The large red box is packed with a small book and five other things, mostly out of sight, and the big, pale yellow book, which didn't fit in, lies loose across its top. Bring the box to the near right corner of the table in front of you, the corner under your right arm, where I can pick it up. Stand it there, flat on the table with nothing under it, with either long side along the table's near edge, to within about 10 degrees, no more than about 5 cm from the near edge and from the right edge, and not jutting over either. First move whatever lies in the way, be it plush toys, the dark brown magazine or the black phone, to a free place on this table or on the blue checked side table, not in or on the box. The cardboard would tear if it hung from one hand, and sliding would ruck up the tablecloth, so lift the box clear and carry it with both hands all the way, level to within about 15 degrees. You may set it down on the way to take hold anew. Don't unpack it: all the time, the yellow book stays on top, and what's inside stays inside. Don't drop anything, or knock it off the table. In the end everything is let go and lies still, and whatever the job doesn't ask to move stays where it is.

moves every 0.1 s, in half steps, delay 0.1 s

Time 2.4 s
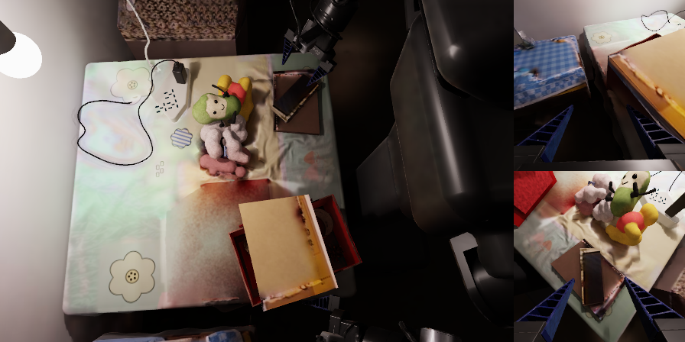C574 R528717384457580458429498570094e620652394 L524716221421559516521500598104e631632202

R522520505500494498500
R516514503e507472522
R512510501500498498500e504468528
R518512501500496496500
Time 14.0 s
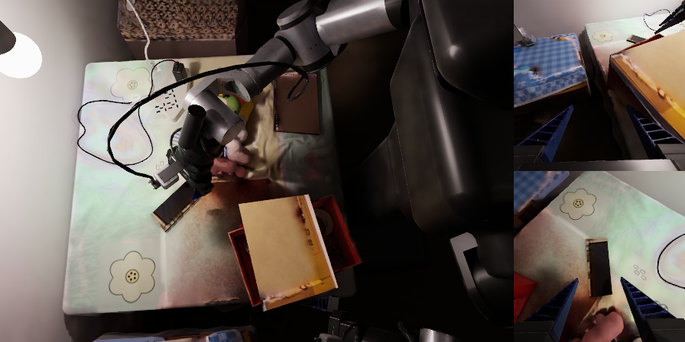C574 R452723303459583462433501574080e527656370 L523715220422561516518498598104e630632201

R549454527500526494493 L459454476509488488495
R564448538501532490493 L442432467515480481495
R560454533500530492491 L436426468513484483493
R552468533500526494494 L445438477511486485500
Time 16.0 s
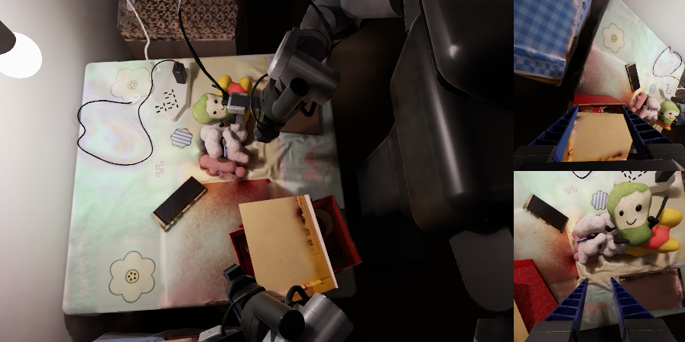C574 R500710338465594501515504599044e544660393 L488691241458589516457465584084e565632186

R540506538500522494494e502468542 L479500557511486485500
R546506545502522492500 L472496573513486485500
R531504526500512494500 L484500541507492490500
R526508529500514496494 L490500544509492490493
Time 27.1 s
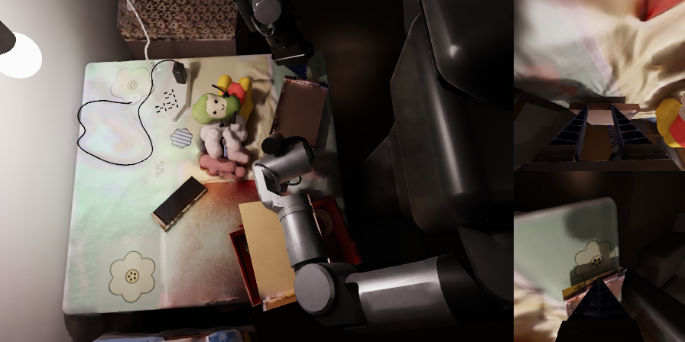C574 R539735392545588483587453486000e558635420 L527736339518588545407500537045e533658245

R526496433498528502500 L479494473490530505500
R524496433498528500500 L479494475490530505500
R520496433498528502500 L479496475490530507500
R518496433498530502500 L481496477490530507500
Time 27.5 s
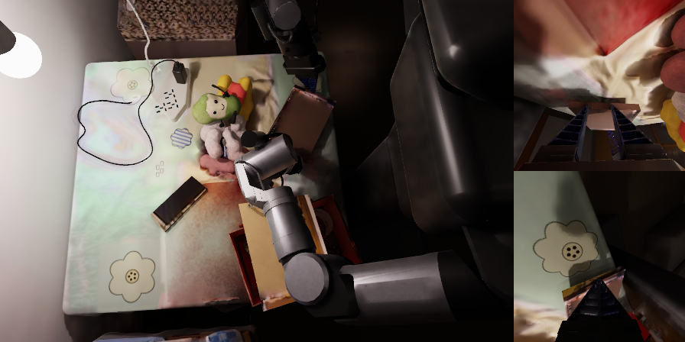C574 R545735381540588475582453467000e565633423 L521736332521592532417500556045e528652248

R518496427498530502500e532506504 L483498473490530505500
R514498425500528502500e530512500 L482498471490530507500
R510496418498528502500 L482498467490530507500
R506494418498528502500 L482498467492530508500
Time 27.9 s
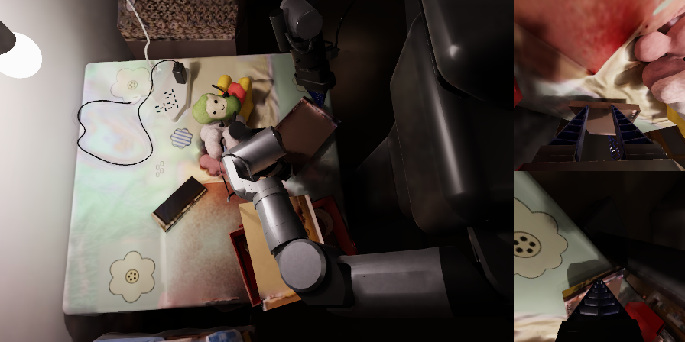C574 R550735368534588468572453448000e570633424 L516735325521596520432499573045e525648252

R501496446498516502500 L493498482496518504500
R501496444496514502500 L493500482496518504500
R498498430498524502500 L485500475494526508500
R497494440496518502500 L491500481494518506500
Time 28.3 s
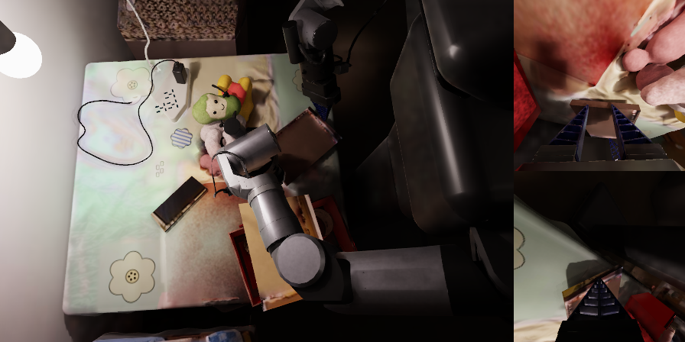C574 R552736356530589464562454437000e573635423 L512735320518597513445499583045e524645254

R495494444498516502500 L493500482496518504500
R499500438502524500500 L486502471494526508500e490480501
R507498448498516500500 L484502471494516508500e490482499
R507498448498516498500 L482502469494516508500
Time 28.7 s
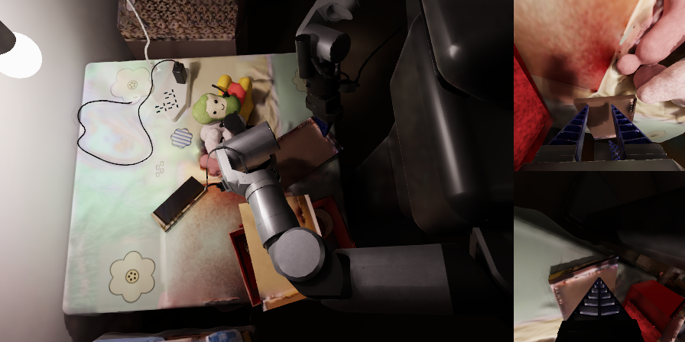C574 R551735344523589459552454428000e575641420 L510735317515598509458499591045e522643255

R501500438500522498500 L480502467493524510500
R507496446498514500500e527540475 L484502471494518508500
R506500458500514500500e529538476 L489502475496514506500
R500502458500518498500 L489504475496516508500
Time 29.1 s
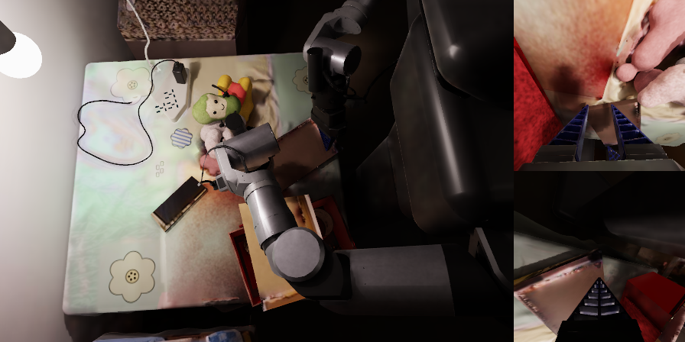C574 R552735334518588457542454422000e579648417 L507735313510599505470499595045e521641254

R502498456498514498500 L487504475496516508500
R502500470500510498500 L491502481496512504500
R503508478500506500500 L493508484496508504500
R501512484500504500500 L495514486496506504500
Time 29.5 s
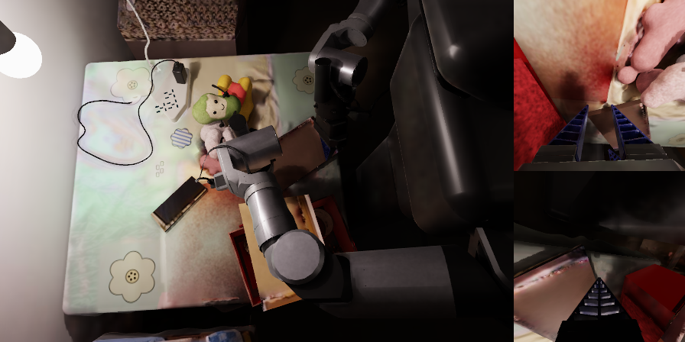C574 R552735327514588455534453419000e582653412 L505735310506600502480499598045e521640253

R503514486500506498500 L497516486
R501512490 L499512488498502500500
R502510496 L499512490
R500512500 L498514492
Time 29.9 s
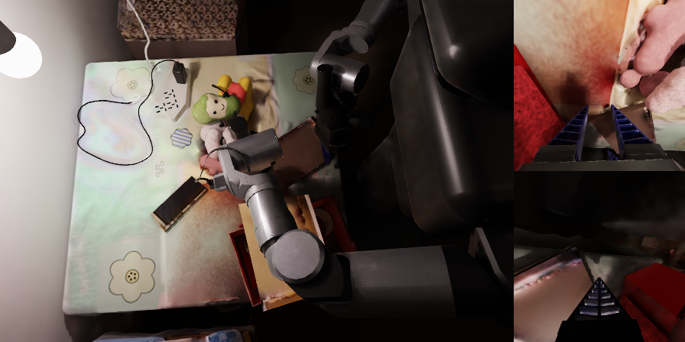C574 R552737324513588455532453418000e584656410 L504737309505600502482499598045e521640253

R500512500 L500514492
R500512500 L502514492
R498512500 L500514492
R498508500 L500510492
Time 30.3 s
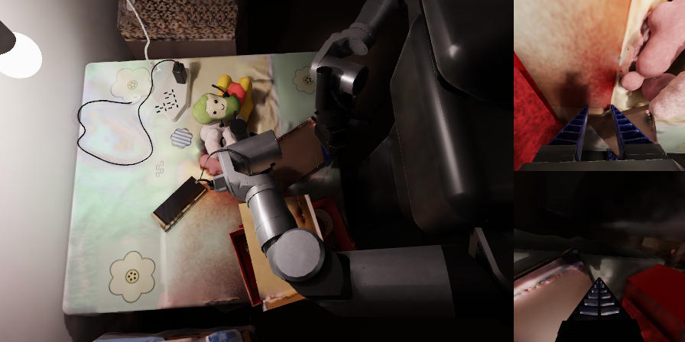C574 R552739324514588455531453418000e584657409 L504739309505600502482499598045e522641253

R498504500e506506494 L500506492
Re506506494 L500504492
L500504492
L500504492
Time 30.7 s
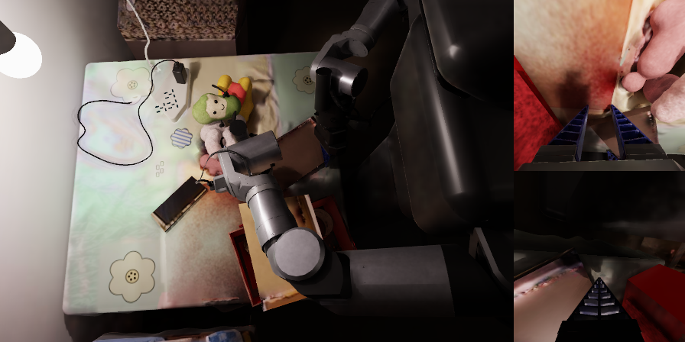C574 R552740324514588454532452418000e585657408 L504740309505600502482499598045e522642254

L500502494
hold
hold
hold
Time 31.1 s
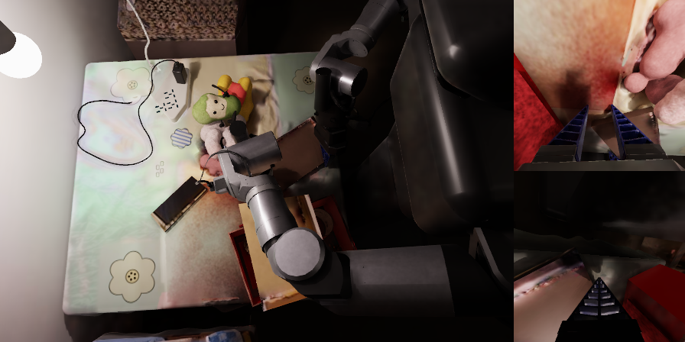C574 R552740324514588455532453418000e585658408 L504740308505600501482500598045e522642254

hold
R500484500 L504490502502492496500
R500468498 L508480506502482492500
R499464510500494502500 L511478517505474490500
R503468526500488502500 L513480525507472488500
R501486550500482502500 L514486529507472488500
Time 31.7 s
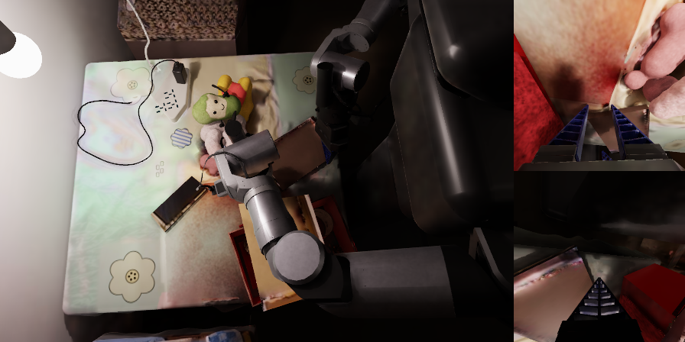C574 R552736325514588455533453418000e584656410 L505738310509600503471500596045e522642253

R500498566498478502500 L512492531505470488500
R495504548500488502500 L511498523502482492500
R498504546502488502500e499476514 L507498518502486494500
R503502552500480502500e499472516 L509496519504484492500
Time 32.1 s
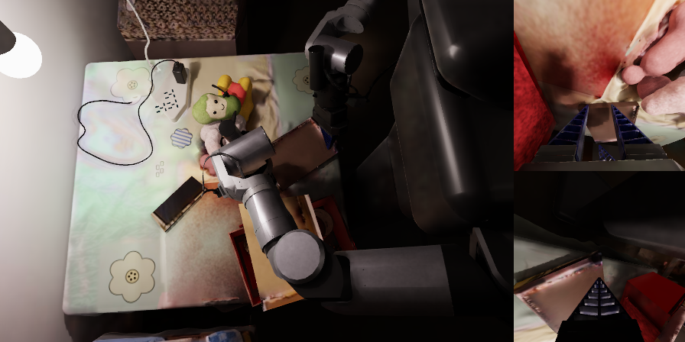C574 R553734336519588457545453424000e581646417 L508736315516598508454500589045e522643254

R499506548502486500500 L507496516504488494500
R500504538500490500500 L503498510502494498500
R500502536498488502500 L502498506
R498504538500490502500 L502498506
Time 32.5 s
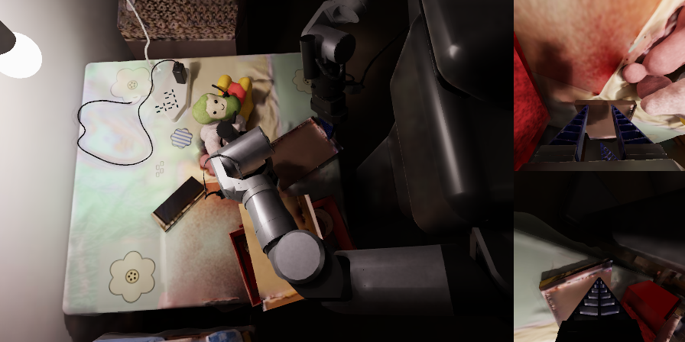C574 R554735345524588459553453430000e580642420 L509736316518598511448500586045e523643254

R500502528500492500500 L500498506
R501502520 L500498506
R499500518502496502500 L500498504
R499500514500496502500 L500498504
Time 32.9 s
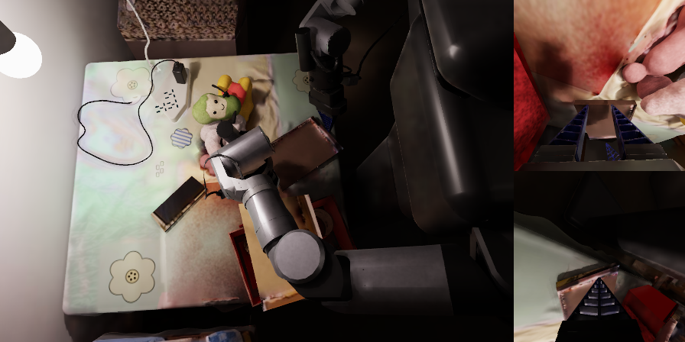C574 R554735350526588460557453433000e580639421 L509736317518598511448500585045e523643254

R499500512500496500500 L500498504
R499502512500496500500 L500498504
R499500512 L500498504
R497500512500496500500 L500498504e496490504
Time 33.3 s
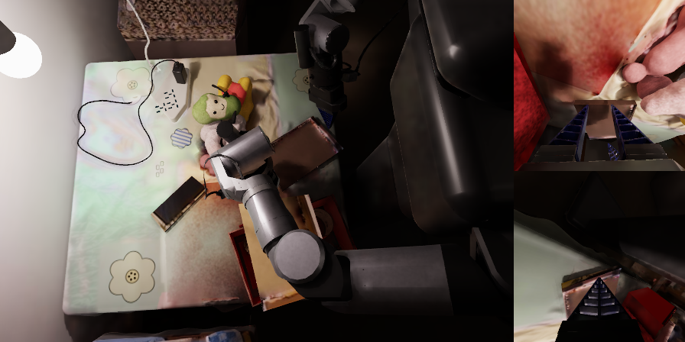C574 R555735352526588461559453435000e579638422 L509736317518598511448500585045e523643254

R498500508 L500498504e494488504
R498500504 L496498498
hold
hold
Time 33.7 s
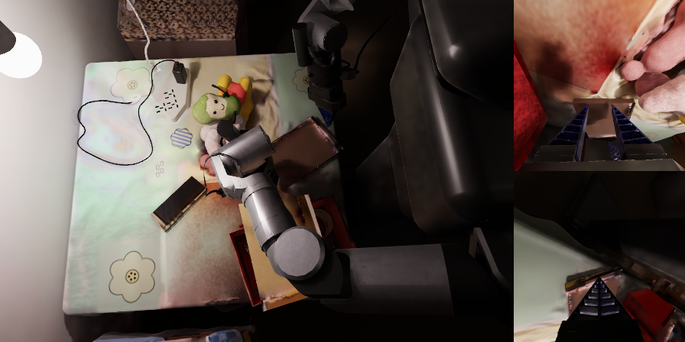C574 R555735354527588461560453436000e579637422 L509735318518598512448500586045e522642255

hold
R498510500 L502512498
R498520500 L504524500
R500520498 L506526502
R500516498 L504518502
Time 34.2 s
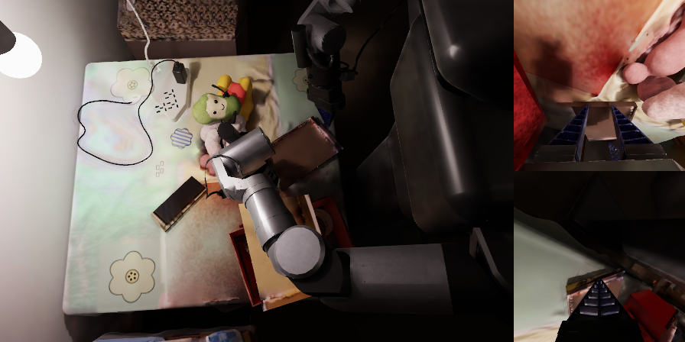C574 R554738354527588461560453436000e579639422 L510738317518598512448500585045e523643255

R498512498 L502514502
R496512498 L502514502
R496506496 L506508502
R496502496 L506504502
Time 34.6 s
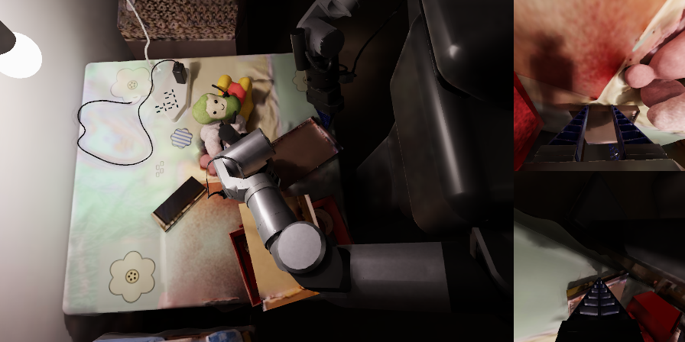C574 R554740354527588461560453436000e579641421 L510741318518598511448500585045e524644257

R494500494 L508502504
R494500494 L508502504
R494500494 L508500504
R494500496 L508500504
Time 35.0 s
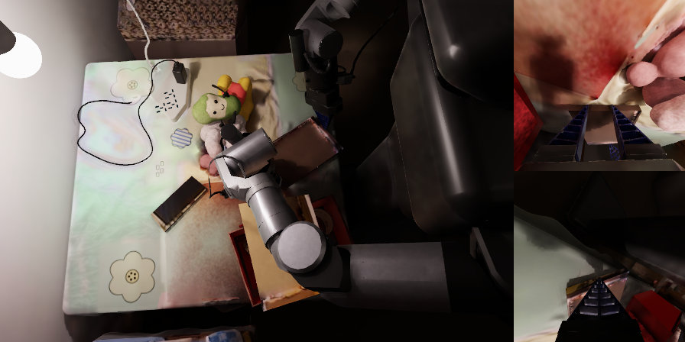C574 R553740353527588461561453436000e578641420 L511741318518598511448500585045e524645257

R494500494 L508500504
R492500492 L508500506
R489500489 L510500507
R487498489 L512500509
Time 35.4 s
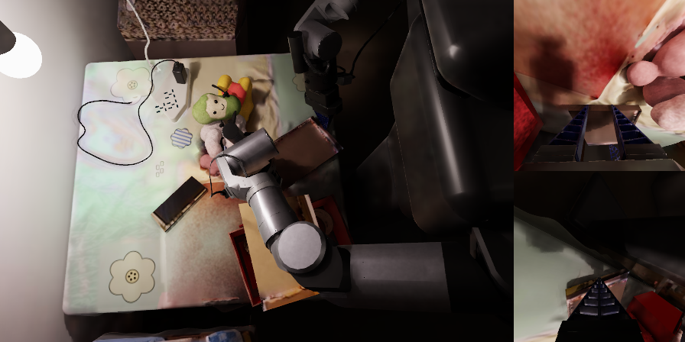C574 R553740353528588462560453436000e578642420 L511741318518598511448500585045e524645257

R485498489 L511500511
R485498487 L513500511
R485490487 L513492511
R485482487 L513484513
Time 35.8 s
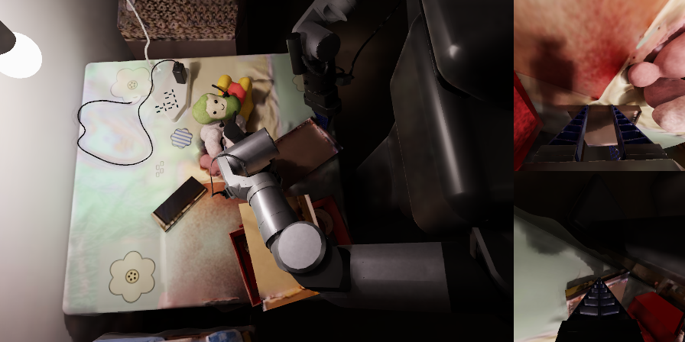C574 R553741353529588463560453435000e577643420 L511741318517598510447500585045e524645257

R487478489 L511480513
R487480489 L509480515
R489486489 L511486515e494488504
R491492489 L513492515e496490504
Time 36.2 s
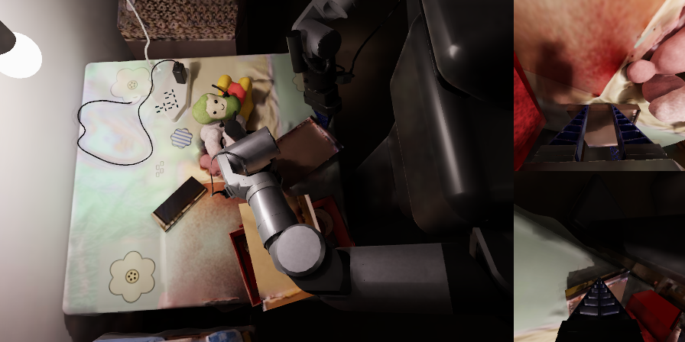C574 R553738353529588463560453435000e577641420 L511739317517598510447501585045e523643255

R489494489 L511494515
R488496491 L511496515
R488496491 L513496515
R489496489 L513496515
R489494489 L513496515
R488494491 L511496515
R488496491 L511496515
R489496489 L513496515
R489496489 L513496515
R489496489 L511496515
R489496489 L511496515
R491496481498504504500 L509496511502504498500
R491496473498508504500 L508496506502508500500
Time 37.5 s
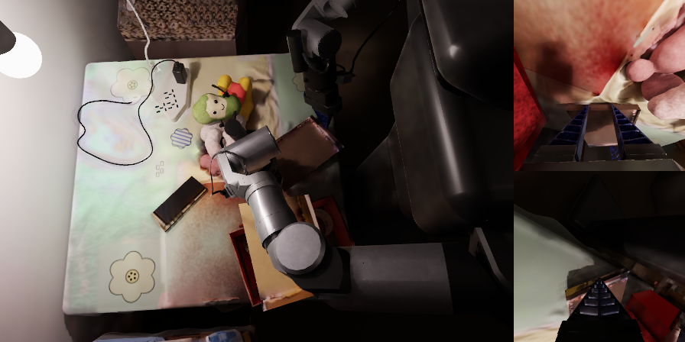C574 R553738352529588463560453435000e577641420 L511738317517598510448501585045e522642256

R494494462496510502500 L506496500500512502500
R494494456496512502500 L506496498500514502500
R495494452498514504500 L504496496500516502500
R497494448498516504500 L504498492500518504500
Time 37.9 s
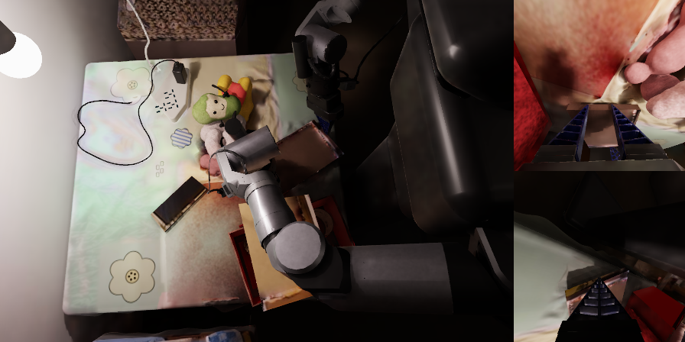C574 R554738347526589462554454430000e578644419 L509738315515599507454500589045e522641255

R495492444496516504500 L504498492500518504500
R493494446496516502500 L504498494500518504500
R489494447496516502500 L500496494500518504500
R489494449498516504500 L502498494500518504500
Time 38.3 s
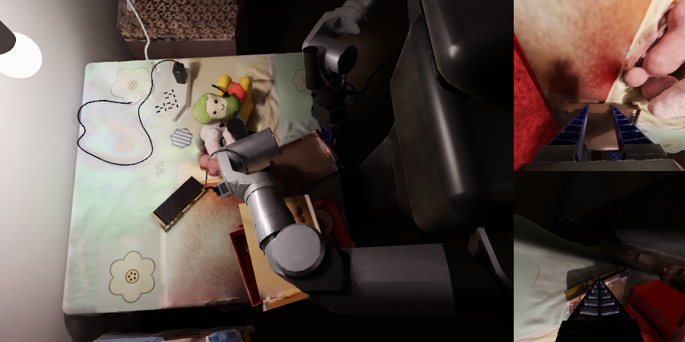C574 R554738339523589459547454425000e581648417 L507738312511599504463500593045e521640254

R485492449498516504500e522536471 L500498494500518504500
R485492449496514502500e520536469 L502500496500518502500
R482492467498510504500 L504500500500510500500
R481494473498510504500 L506500500500508500500
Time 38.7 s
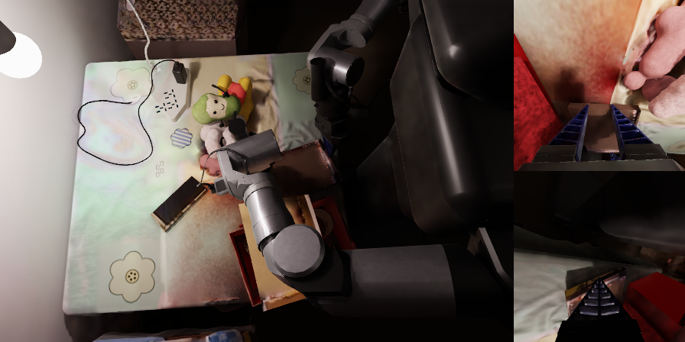C574 R555738330519588457537453420000e585655411 L504738309507600502474500597045e520638253

R482494471498510504500 L506500500500510502500
R483494473498508504500 L508500502500510500500
R485496477498506504500 L510504505502510498500
R483500481498506504500 L510508505502508498500
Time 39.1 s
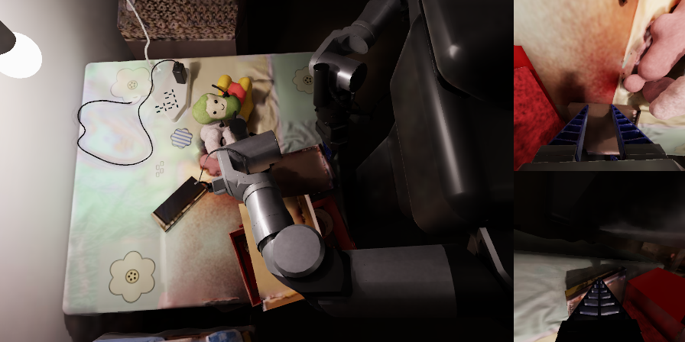C574 R554738327517589457533453418000e586657408 L503738308504600500479500598045e520638253

R483500483498504504500 L512508505
R485504489498502506500 L514510505
R484506493 L516512507
R486506495 L516512509
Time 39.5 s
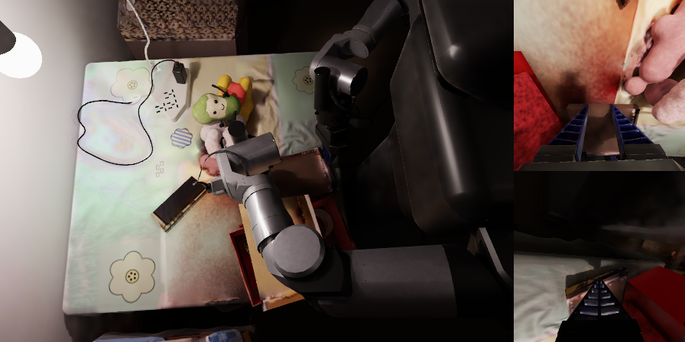C574 R553739325516588456532453417000e587659407 L502739307504600501481500598045e520638253

R486506495 L518512509
R486504493 L518508509
R486500495 L518504509
R484498495 L518504509
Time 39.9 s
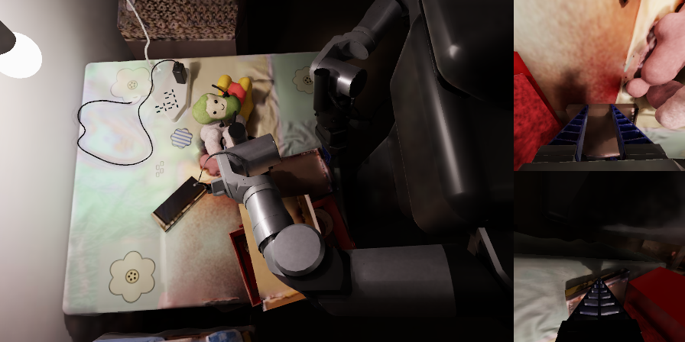C574 R554741324516588456532453418000e587659406 L502740307503600501481500598045e520639254

R484496495 L518504509
R484496495 L518504509
R484496495 L518504509
R484498495 L518504509
R484498495 L518504509
R484496495 L518504509
R484496495 L518504509
R484496495 L516504509
R484498495 L516504509
R484498495 L518504509
R484496495 L518502509
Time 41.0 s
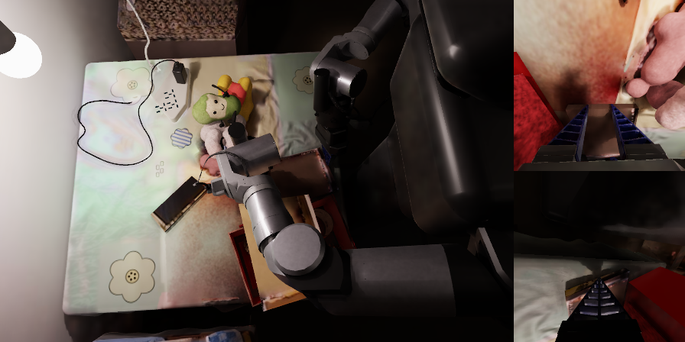C574 R554741324516588456532453418000e587659406 L502740307503600501482500598045e521639254

R490496497 L514502507
R496496500 L510504507
R502496502 L506502506
R508498502 L502502506
R508498502 L496502504
